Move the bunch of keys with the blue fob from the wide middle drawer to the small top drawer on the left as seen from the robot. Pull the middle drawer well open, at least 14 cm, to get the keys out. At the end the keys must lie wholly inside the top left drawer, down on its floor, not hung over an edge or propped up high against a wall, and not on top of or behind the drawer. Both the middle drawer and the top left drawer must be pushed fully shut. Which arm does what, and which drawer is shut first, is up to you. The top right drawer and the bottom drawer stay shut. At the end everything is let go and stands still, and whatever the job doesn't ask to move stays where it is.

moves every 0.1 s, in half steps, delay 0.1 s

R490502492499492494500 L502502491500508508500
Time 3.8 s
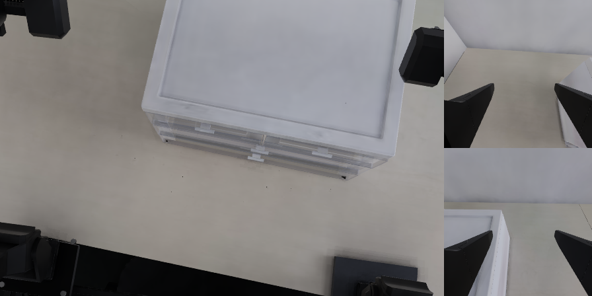C579 R581643319512564576599501483086 L436641336508565576599500489086

R481502485498484488500 L503506485499518515500
R476502480497480486500 L504508481499522516500
R476500480497478486500 L502506481499522516500
R476502480495478485500 L504508481498522519500
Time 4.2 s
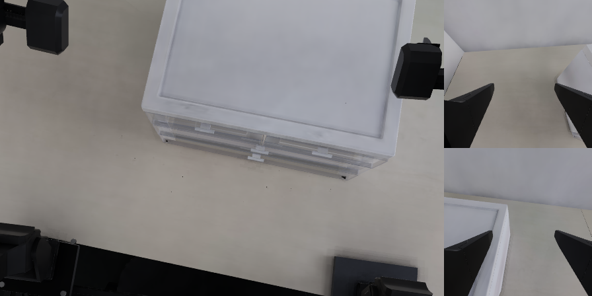C579 R577643316509565576600494494086 L436643334511566574597509478086

R476502480495480485500 L504506481498522519500
R478502480497480484500 L504506481499522518500
R478502480497480486500 L504506481499522518500
R478504480497480486500 L504508481499520516500
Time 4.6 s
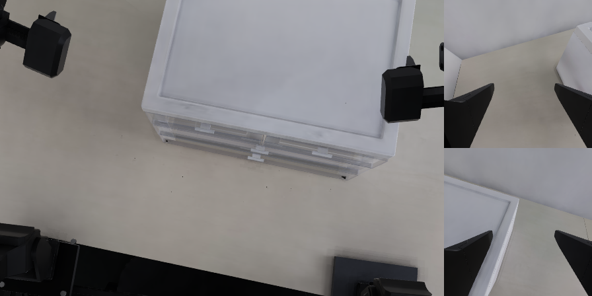C579 R573643312504566575598484509086 L437644330514569571590521463086

R476502480497480486500 L504506481499522516500
R476502480497480484500 L502506481498522519500
R478502480497480484500 L504506481498522519500
R478502480495480487500 L502506481499520518500
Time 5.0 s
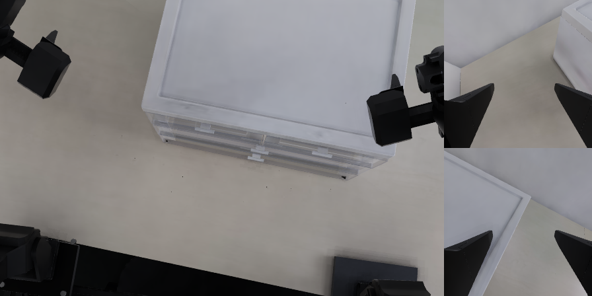C579 R568644308499567574594475524086 L438645326516572568580530449086

R478502480495480487500 L504506481499522516500
R478502480497480486500 L504508481499522516500
R476502480497478484500 L504506479499522518500
R476502480497478484500 L504506481499522518500
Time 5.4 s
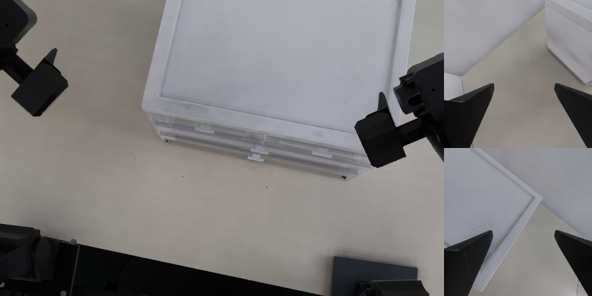C579 R563644304495570572587467537086 L439647322518574565568539437086

R478500480497480484500 L502508481498522519500
R478502482497480486500 L502508479497522517500
R478502482497480486500 L502506479499522518500
R478502480497480484500 L504506481499522518500
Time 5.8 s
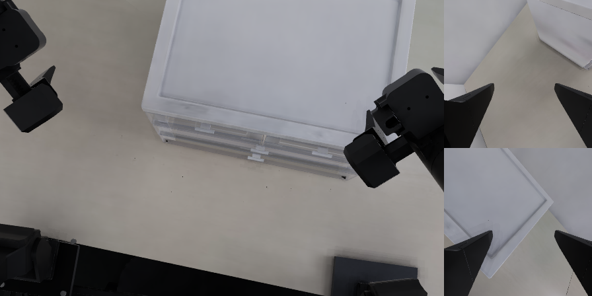C579 R558645300492572569577460550086 L439648318518577561552545427086

R478504480497478484500 L502508481499520518500
R478502480497478484500 L500508480499520518500
R478502482497478484500 L502508477499520516500
R478502482497478482500 L502508479499522516500
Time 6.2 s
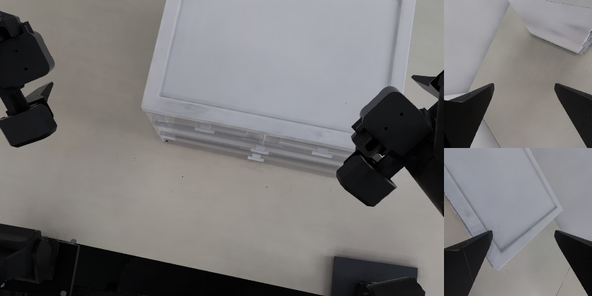C579 R554646296489575566563454563086 L440650314518580558534550420086

R478504482497478482500 L502508481499524516500
R476504482497478484500 L501508482499524516500
R476506482497476484500 L501508482501524514500
R478506482495476483500 L502508479502526512500
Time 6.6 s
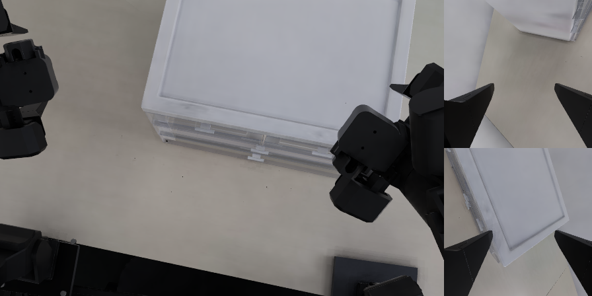C579 R549647293488578562547450572086 L440651310518582554515552416086

R480506483497478484500 L501506482502526510500
R479506484497480484500 L503506483502526510500
R476508482499480486500 L503506483502526510500
R476506482499482486500 L502508481502526512500
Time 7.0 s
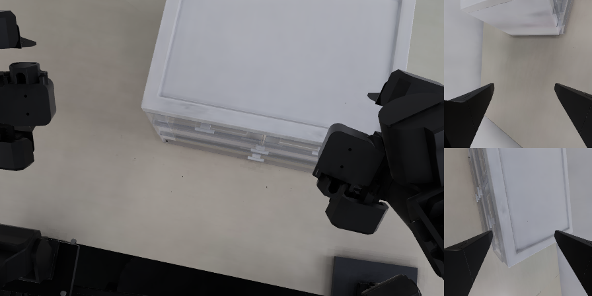C579 R544648289487580558529447580086 L441653307522583551496553416086

R479506484499484486500 L501506482502526512500
R479508484499482484500 L501506482502526510500
R477508484499480484500 L501508482502524510500
R477508486499480484500 L502508481502526510500
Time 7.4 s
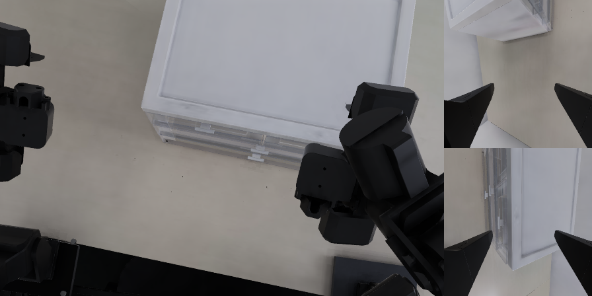C579 R540649286488582556513446583086 L441654303525584548477553419086

R479510486499482484500 L502508481502526512500
R477510484499482486500 L501508482502526512500
R477512486499480484500 L501508482500526512500
R477512486499480484500 L501508482502526510500
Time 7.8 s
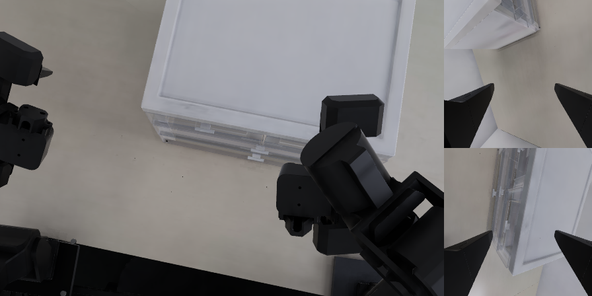C579 R535651283490584553496446584086 L441656299527585544459552425086

R477514486499480484500 L501508482502526510500
R477514486499478482500 L501508482502526510500
R477516488498478480500 L500508480502526512500
R479514488499478482500 L500508480502526512500
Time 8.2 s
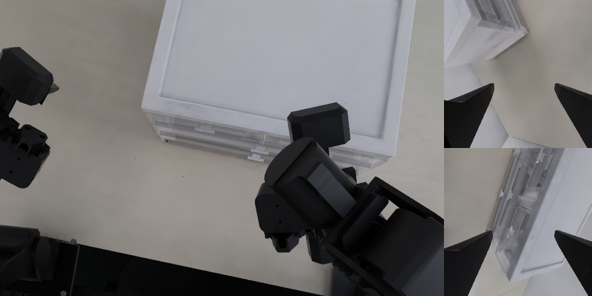C579 R531654280492586551477449583086 L441657296529587540442549435086

R480514490499478482500 L501508482502526512500
R480516490499476482500 L500508480502528512500
R482516489499478482500 L501508482502526510500
R482516491499478482500 L500508480502526510500
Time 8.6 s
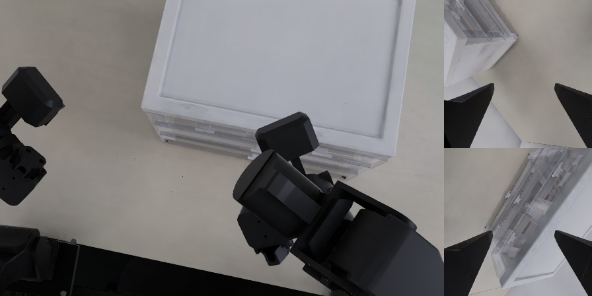C579 R526657278495587549458454578086 L441659292529589536427545448086

R480518492498476480500 L500508480500528512500
R482516493499480484500 L501506482502526512500
R485518495499480484500 L501506482502524510500
R485522495497480484500 L499508482502524510500
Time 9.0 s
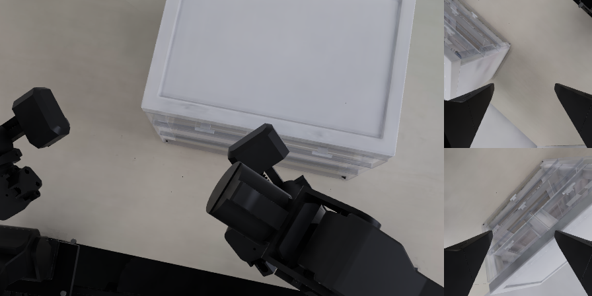C579 R523661277498588547442461571086 L441660288529590531416540463086

R483524495495478485500 L501508482502524510500
R485524495495478485500 L501508482502526512500
R487524496495478485500 L499508482502526512500
R487526498495476485500 L498508480502526512500
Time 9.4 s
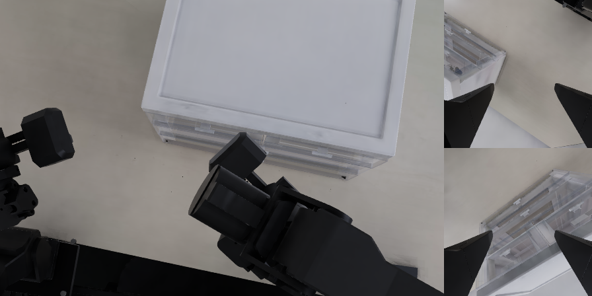C579 R520665276501589545428469562086 L442662284528592527408534478086

R487526498495478485500 L499506486502520508500
R488526500495478485500 L500504492501512506500
R490526502495480487500 L501502494501508504500
R494516501497486493500 L501502496
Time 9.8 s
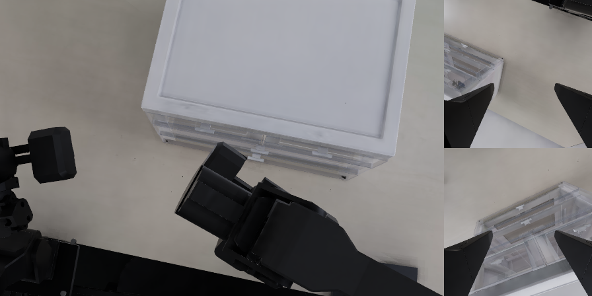C579 R517670276503591541416480551086 L442663282526593525405529491086

R496516501497488493500
R496518501498486490500
R494518501498486490500
R494516501496486491500
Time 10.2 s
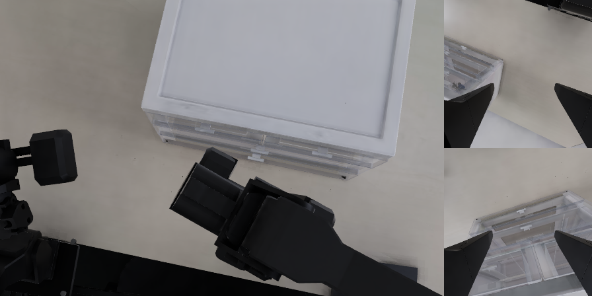C579 R516674276505592540411486543086 L442663281526594524404528492086

R496516501496488491500
R498508502499494496500
R498508500499494496500
R496508501499492496500
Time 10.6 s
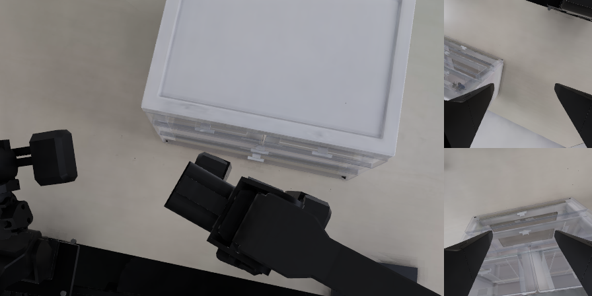C579 R516677276507592538407491537086 L442663281526593524405529492086

R498510502499492494500
R496510501497492494500
R496510501497494494500
R496508501499494496500
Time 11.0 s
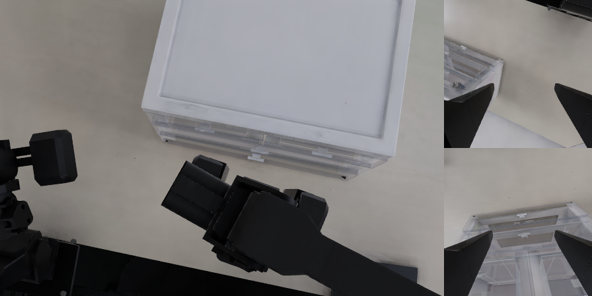C579 R515679276508592538405495532086 L442663281526593524405529492086

R498506502499494496500
R498508502499492496500
R498508500499492496500
R498510500499494494500
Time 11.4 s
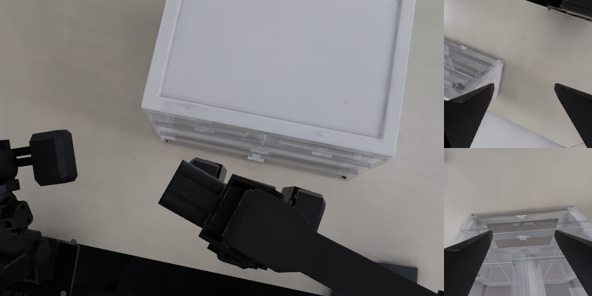C579 R515680276509592537404498527086 L442663281526593524405529492086

R496508501497494494500
R498508500497492494500
R498508502499492496500
R498506500
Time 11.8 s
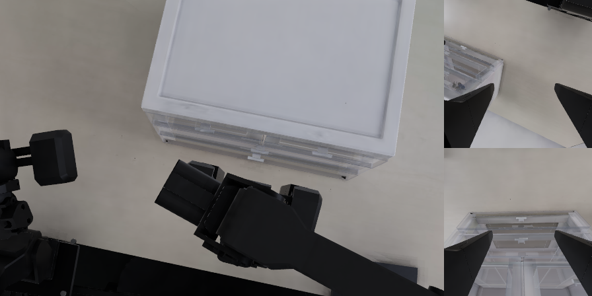C579 R514682276510593536403502523086 L442663281526593524405529492086

hold
hold
hold
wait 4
R502506510500500500467
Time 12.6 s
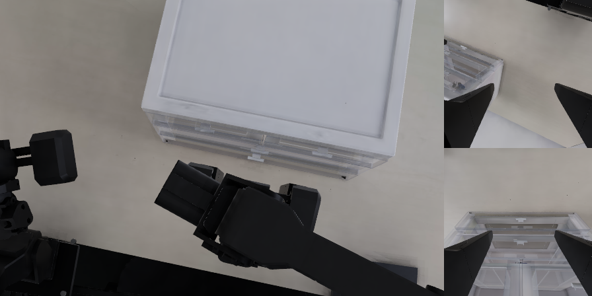C579 R514683277510593536402503521086 L442663281526593524405529492086

R506514519500498502467
R507518525501498504482
R507518523
R507518523500498502500
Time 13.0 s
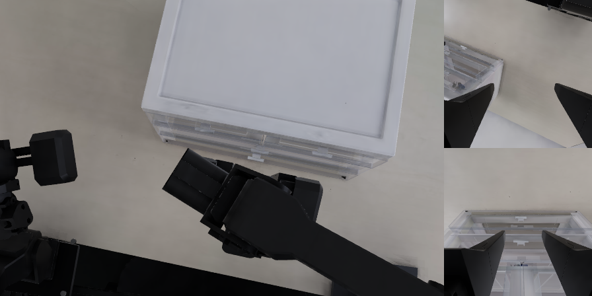C579 R515685280509593537402501520053 L442663281526593524405529492086

R507518523501498504500
R507518523501498504490
R507516523500498502490
R507514525
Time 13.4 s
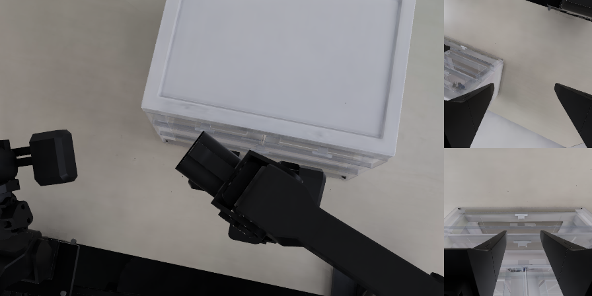C579 R516689285506593537402499520042 L442663281526593524405529492086

R505514524
R504512522
R502506512500500502491
R501504504500500502492
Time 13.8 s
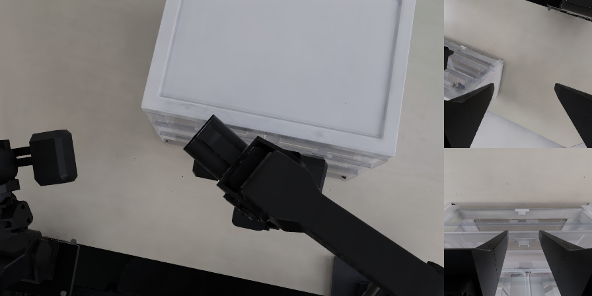C579 R518691289506593537402499519038 L442663281526593524405529492086

hold
hold
hold
hold
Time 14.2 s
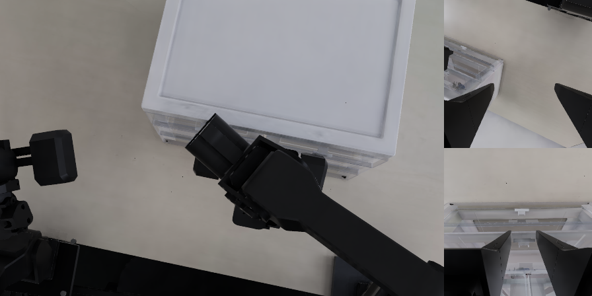C579 R517691289505593537402498520033 L442663281526593524405529492086

hold
R500500500500500500487
R500500500498500498487
R500500500500500500494
R500498500500500500495
R500500500500500500495
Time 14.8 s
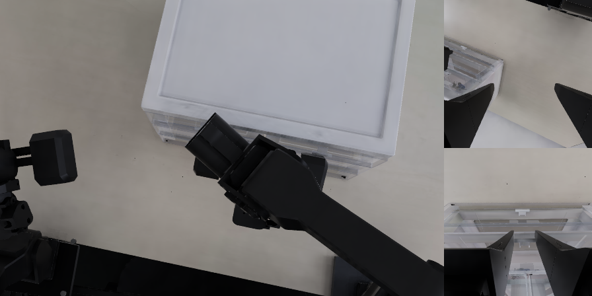C579 R518691289506593537402498520026 L442663281526593524405529492086

R498500488498500500505
R493500477
R492500471496500501500
R494500471
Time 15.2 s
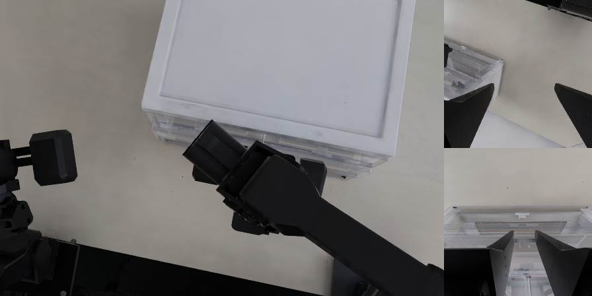C579 R517691287506593536402499519026 L442663281526593524405529492086

R494500471496500503500
R494498471496500501500
R492500469494498501500
R494498471
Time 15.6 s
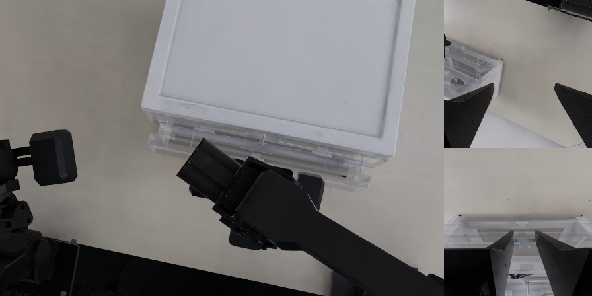C579 R516691281506594534402499519026 L442663281526593524405529492086

R494500471496500501500
R494500471496500501500
R494498471496500503500
R494498471496500503500
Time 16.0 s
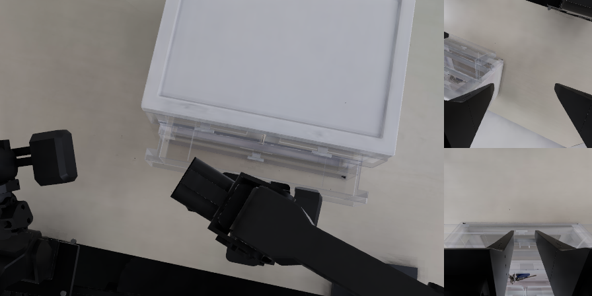C579 R515691275505595531402499519026 L442663281526593524405529492086

R494498471496502501500
R494500471496502501500
R494498471496500503500
R494500471
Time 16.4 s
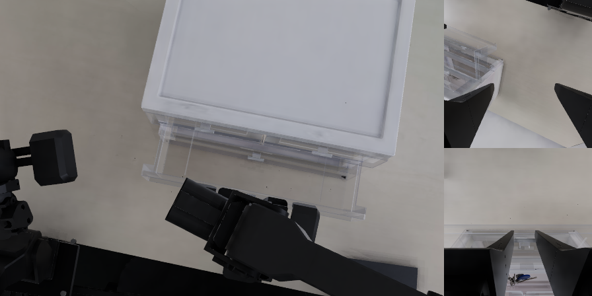C579 R514691269505596529402499519026 L442663281526593524405529492086

R492498471496500501500
R492498471
R492498471496500503500
R494498471496500503500
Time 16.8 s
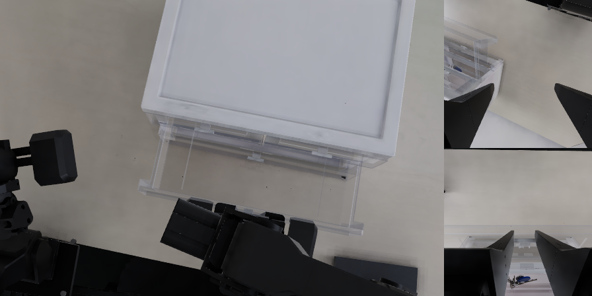C579 R513691263505596526402500519026 L442663281526593524405529492086

R494498471
R492498471496500501500
R494498471496500501500
R490498471496500503500
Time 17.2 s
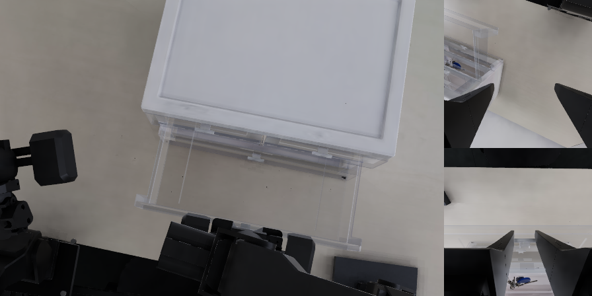C579 R512691257504597524402500519026 L442663281526593524405529492086

R492498471496500503500
R494498471496500503500
R495498473496502501500
R495498483498502500515
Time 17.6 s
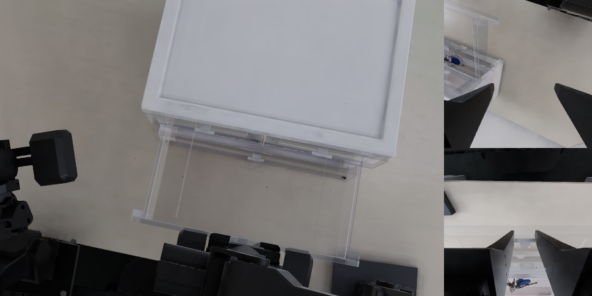C579 R511691252504597522402499518026 L442663281526593524405529492086

R497498494498500502515
R498498500500500502510
hold
hold
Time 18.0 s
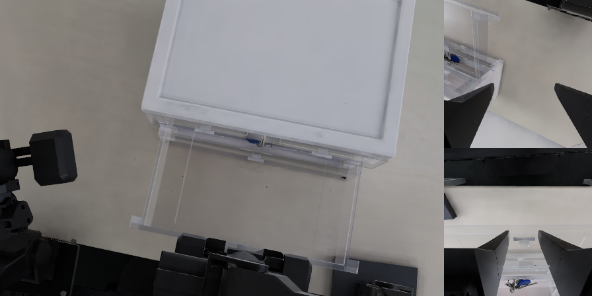C579 R510691250503598521402499519039 L442663281526593524405529492086

hold
hold
R500488500
R502474500
R502470500
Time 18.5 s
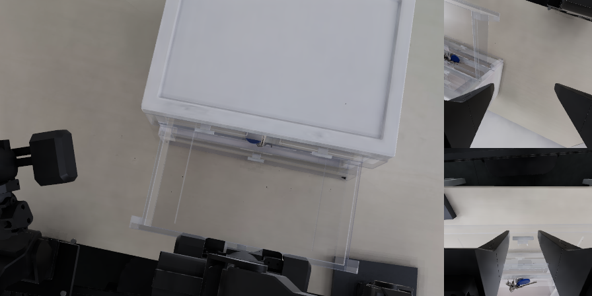C579 R510689250502598521402498519039 L442663281526593524405529492086

R502470498
R502470498
R500468498
R500470500500500500505
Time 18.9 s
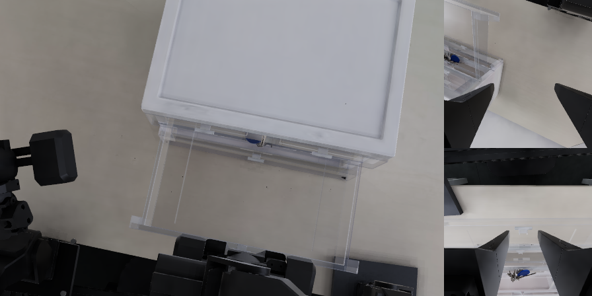C579 R510683250503598521402499519039 L442663281526593524405529492086

R502470500500500500505
R502470502
R504478511498500500500
R508486521496500501500
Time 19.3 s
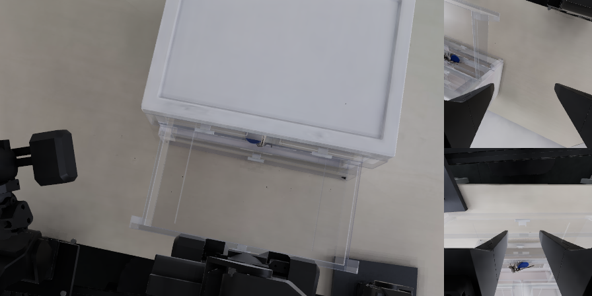C579 R510678250503598521402499520043 L442663281526593524405529492086

R509490525494500501500
R509494525494500503506
R509500525494498501506
R509502527
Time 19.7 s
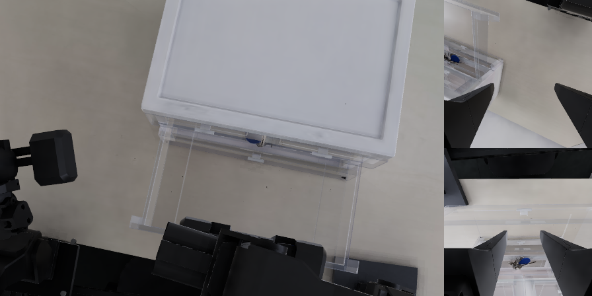C579 R512676255502598518402499520047 L442663281526593524405529492086

R508508523496500501500
R510518519496500501500
R507522515494500501500
R503524506
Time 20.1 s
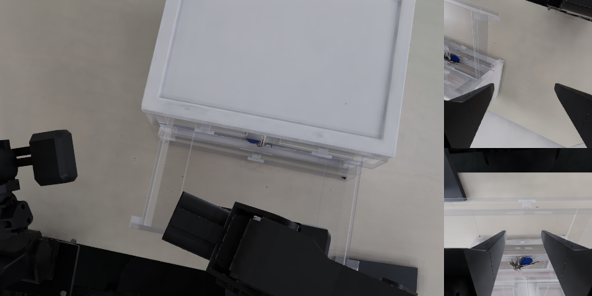C579 R514678259502599515402499520048 L442663281526593524405529492086

R502528500
R501530494
R499522484
R497514476
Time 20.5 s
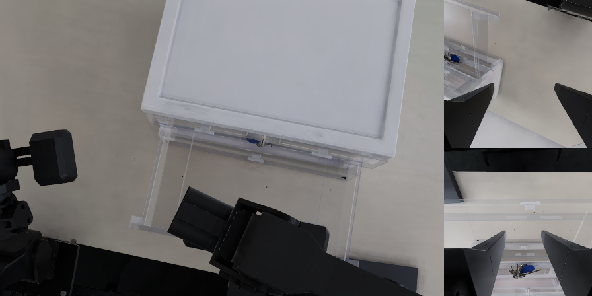C579 R514684259502599514402499519048 L442663281526593524405529492086

R495508474
R497506474
R495504473
R494502471
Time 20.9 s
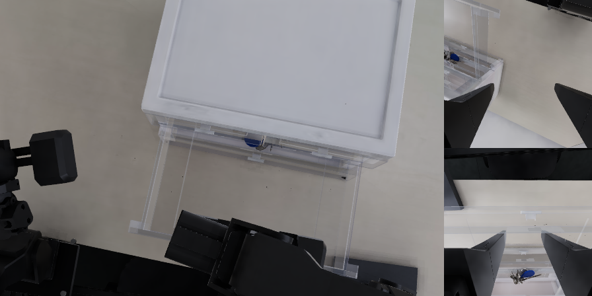C579 R514685254502599514402499519048 L442663281526593524404529492086

R494502471
R499498494502500500512
R503494516504500499512
R505490527504500501506
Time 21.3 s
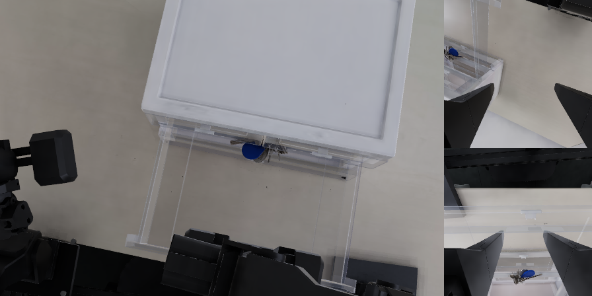C579 R513685251502599515402499520058 L442663281526593524404529492086

R505490527
R505490527504500499500
R503490528
R503490528504500499511
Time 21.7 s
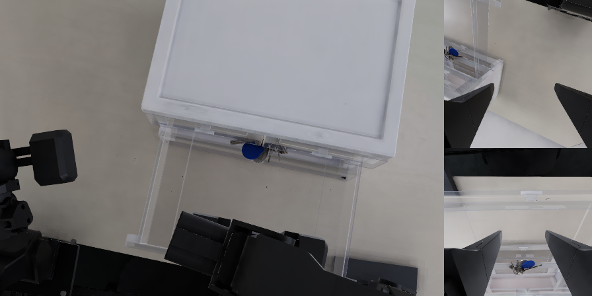C579 R514683257502598518402498519060 L442663281526593524404529492086

R505492527504500499511
R505490527504500499505
R505490527
R503490528504500499500
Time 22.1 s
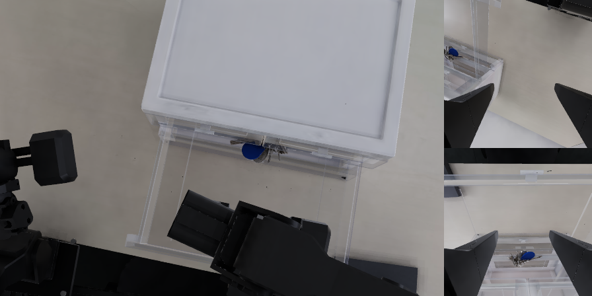C579 R515681262502598520402498519070 L442663281526593524404529492086

R505492527
R505492527504500499511
R503492526504500499511
R503492524504500499505
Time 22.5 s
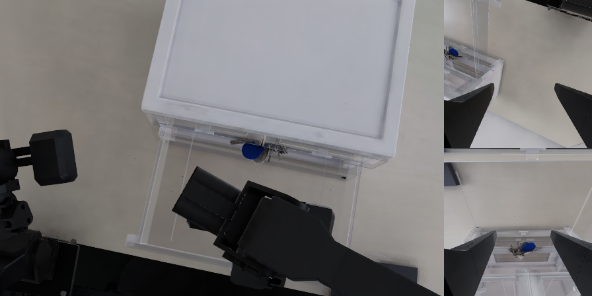C579 R516680268503598522402498519079 L442663281526593524404529492086

R502490522
R504494520502500500500
R503494516
R503494516504500499500
